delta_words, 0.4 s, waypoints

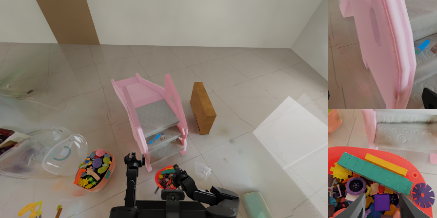R 86 1057 354, -39 71 58, 83 1 56, 37. L -194 1083 502, -2 36 93, 100 3 1, 99. Camera 1550, 1 75 67, 100 -1 0

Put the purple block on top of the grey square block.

R down 26 near 1 tipnear 1 ccw 1 close 1
